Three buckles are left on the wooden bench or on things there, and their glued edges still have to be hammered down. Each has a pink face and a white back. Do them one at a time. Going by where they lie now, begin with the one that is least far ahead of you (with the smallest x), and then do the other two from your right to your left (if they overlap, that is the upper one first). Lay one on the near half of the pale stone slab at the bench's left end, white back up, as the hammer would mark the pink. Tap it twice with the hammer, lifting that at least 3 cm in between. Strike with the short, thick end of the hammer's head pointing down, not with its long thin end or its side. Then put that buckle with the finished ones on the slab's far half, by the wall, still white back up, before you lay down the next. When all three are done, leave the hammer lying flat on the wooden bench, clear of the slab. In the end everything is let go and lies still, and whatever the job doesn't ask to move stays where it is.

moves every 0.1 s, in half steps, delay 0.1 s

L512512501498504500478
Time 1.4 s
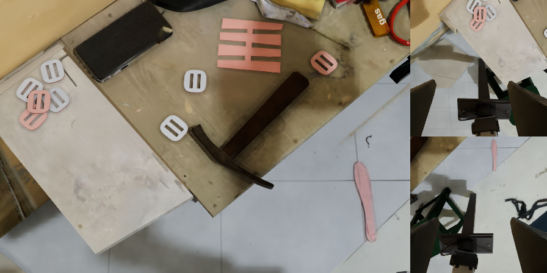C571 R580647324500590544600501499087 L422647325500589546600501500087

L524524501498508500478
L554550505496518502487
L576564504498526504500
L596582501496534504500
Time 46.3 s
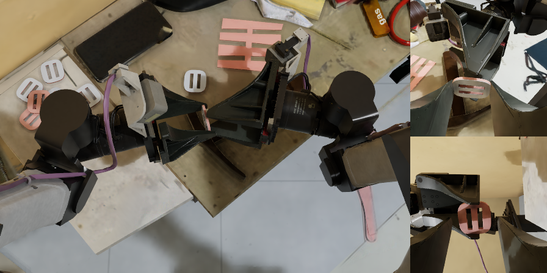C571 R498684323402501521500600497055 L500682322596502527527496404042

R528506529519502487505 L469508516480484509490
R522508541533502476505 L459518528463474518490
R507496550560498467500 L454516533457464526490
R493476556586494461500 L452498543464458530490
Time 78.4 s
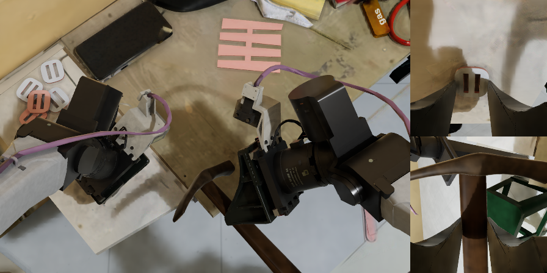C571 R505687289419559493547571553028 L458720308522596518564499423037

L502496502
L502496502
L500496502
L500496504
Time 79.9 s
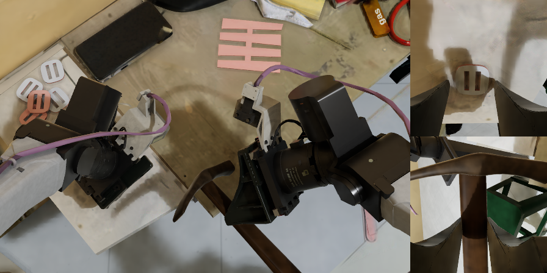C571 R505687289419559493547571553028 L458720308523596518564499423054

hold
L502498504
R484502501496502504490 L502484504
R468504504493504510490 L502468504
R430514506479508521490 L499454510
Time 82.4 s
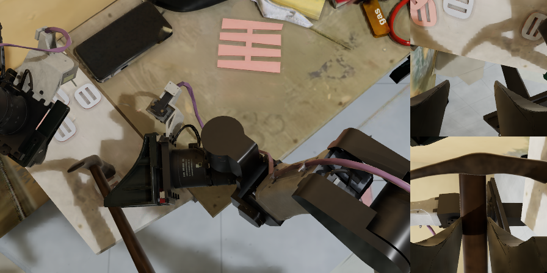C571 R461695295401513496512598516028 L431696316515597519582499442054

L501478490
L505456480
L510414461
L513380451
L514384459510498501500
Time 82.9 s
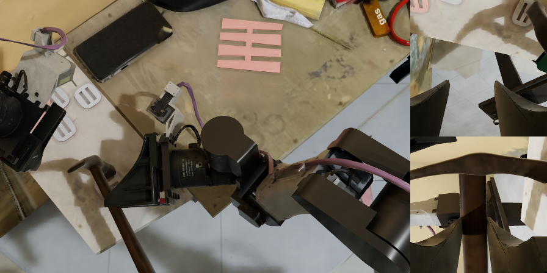C571 R461695295401513496512598516028 L432684309515598515582496442054

L514408471510498501500
L509454481
L505484490
L504496492
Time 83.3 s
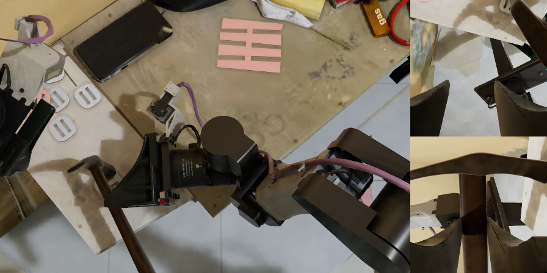C571 R461695295401513496512598516028 L433673306515597519582499442054

L504496492
L504498492
L504498492
L502496494
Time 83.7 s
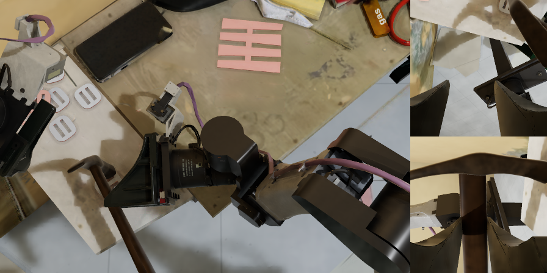C571 R461695295401513496512598516028 L434673306515597519582498443054

L500498494
L498500496
hold
hold
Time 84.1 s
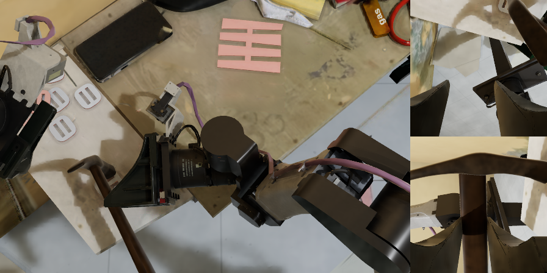C571 R461695295401513496512598516028 L434673305515597520582499443054

hold
hold
R498484494
R493468490
R489452487
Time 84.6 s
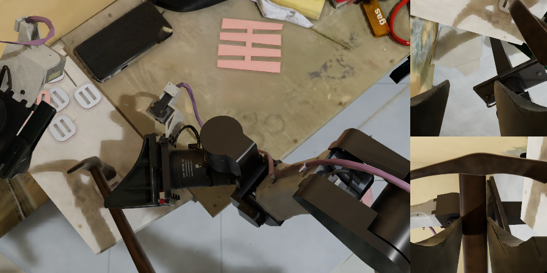C571 R461695294401514495514598515028 L433673305514597520582499443054

R487442491504502506490
R490496499504504506490
R494556506502506504490
R498616508496506496490
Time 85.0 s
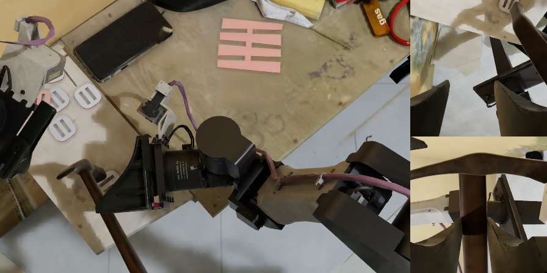C571 R459687292400506493505597522028 L433673305514597520582499443054

R504668504487506485490
R508634502487506485490
R510580499489506489490
R508490502494506494490
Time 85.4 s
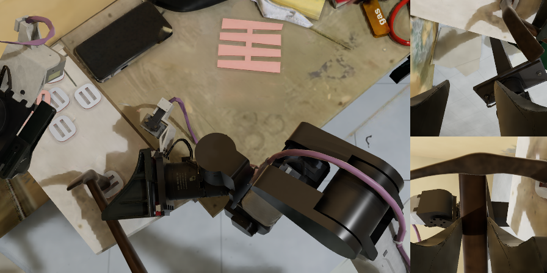C571 R459704292401510493508598519029 L433673305514597520582499443054

R508444502494506492490
R508404502496506494490
R506378504502506504490
R504414504504506506490
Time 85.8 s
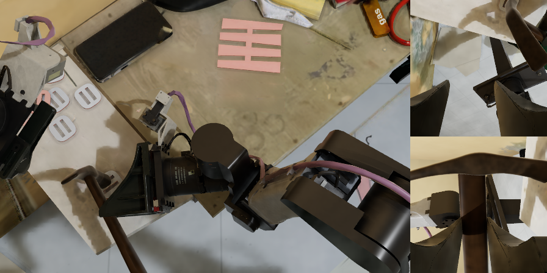C571 R459692292401514493513598516028 L433673305514597520582499443054

R500462506502504504490
R500540508
R500594506496504496490
R502638504494504492490
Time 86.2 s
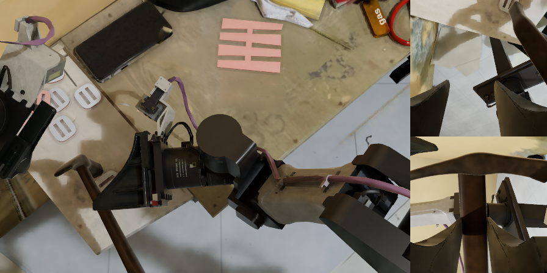C571 R458686293400506494504597522028 L433673305514597520582499443054

R508674500487504485490
R512634497487504485490
R514584495487504487490
R512496497492504492490
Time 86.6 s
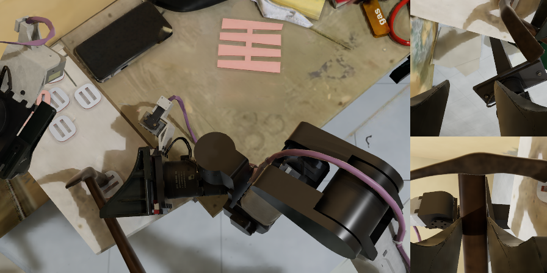C571 R458704293401510494508598519029 L433673305514597520582499443054

R512444497494506492490
R514434499496504494490
R514440503504504500490
R531472522515496487490
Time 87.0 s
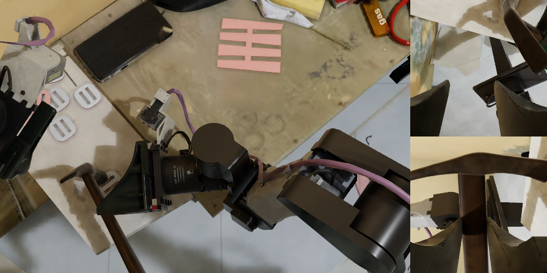C571 R458693293401511494510598518029 L433673305514597520582499443054

R548496543525490475490
R568490572551476471490
R575474596573464476490
R580472600589452477490 L512518499502504498508
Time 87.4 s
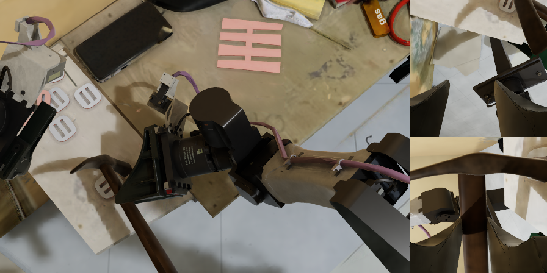C571 R469697301409540488537590522028 L433673305514597520582499443054

R579482598595442479490 L524534499504508496508
R580504600597438477490 L556576499508518492505
R578526608595438475490 L582608500511524487500
R580566612588442467490 L598630491509528483500
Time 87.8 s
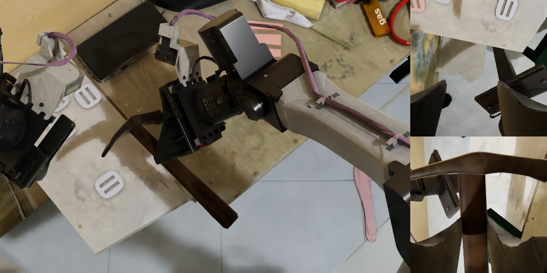C571 R481692314420558485541571558028 L439682306517596523577502436061

R586594607578446460490 L601632484507526484500
R592606607574450454490 L579602484503518486500
R596602609571450450490 L555570483499510488500
R587600597562458453490 L528532492498500492500
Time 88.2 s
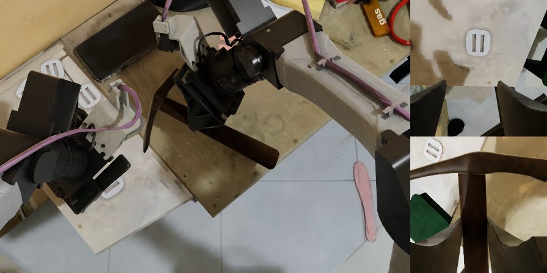C571 R495702332438579497532528591028 L454704304528593525564502423061

R581600582552464455490 L516512497498498494500
R559598553532474466490 L510502503500496494500
R545598524515482475490 L508502504
R538592498499490482490 L506502502
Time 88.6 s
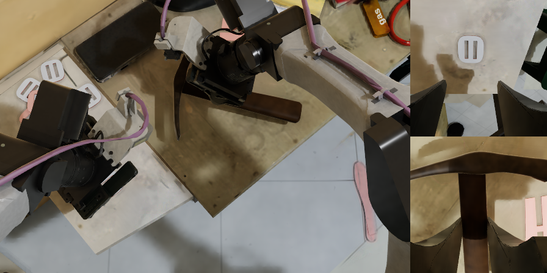C571 R501709345449585512521499598028 L455705304529592525564501423061

R533586484491494484490 L506500502
R531570482489496487490 L506500502
R529558482489498489490
R527554482489498491490
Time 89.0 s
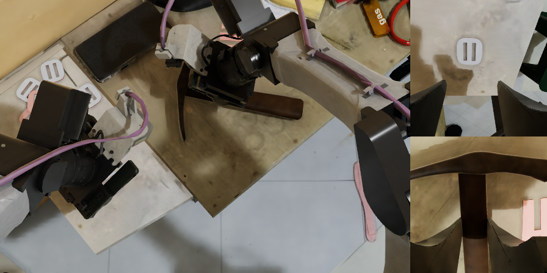C571 R502713345451586511519498598028 L456705304530592525565500424061

R527554482489498491490
R527556482489498491490
R527556482489498491490
R523548485489500491490
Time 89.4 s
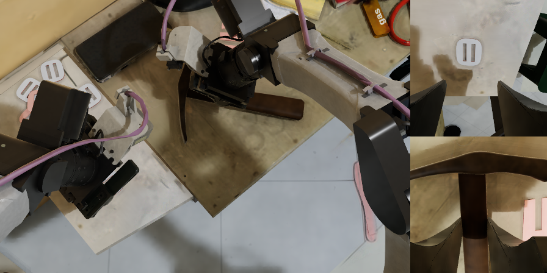C571 R503716344452587509518500598028 L456705304531592525565499424061

R513530489494500494490
R506512494
R506510494
R506510494
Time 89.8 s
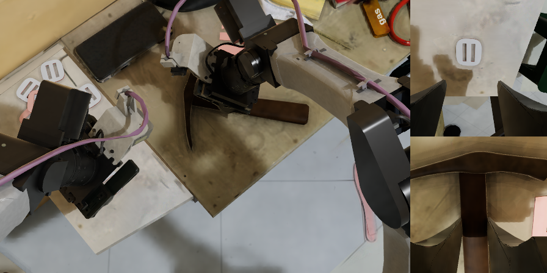C571 R504718343453588508518501598029 L456705304531592525565499424061

R506508494
R506508494
R506508496
R506508494
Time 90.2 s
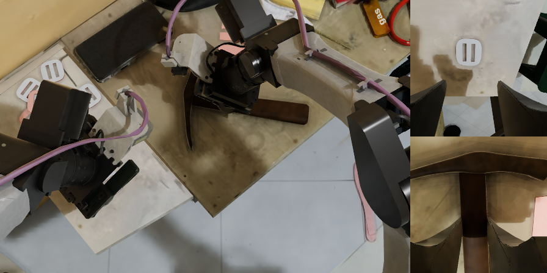C571 R504719343453588508518501598029 L456706304531592525565499424061

R506508496
R506508496
R504508496
R504508496
R504508496
R504506496
R504506496
R504506496
R504506496
R504506496
R504506496 L502520502500502502500
R504506496 L504538504500504502500
R504506496 L504554504
R504506496 L502558504496504502500
R504506496 L502552508
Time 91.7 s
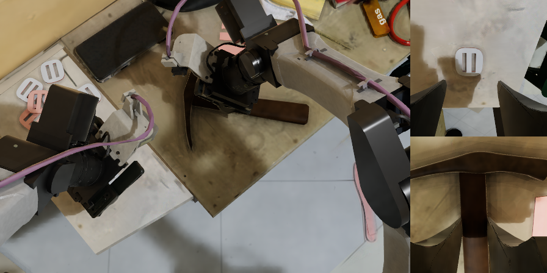C571 R504719343453588508518501598028 L458713306531591526564500423061

R504506496 L502546506
R504506496 L502532504
R504506496 L500524502
R504506496 L500516502
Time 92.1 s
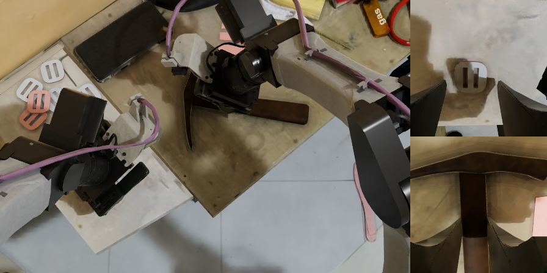C571 R504719343453588508518501598028 L458719308531592525563499423061

R504506496 L500514502
R504506496 L500510498
R504506496 L500508496
R504506496 L498508494
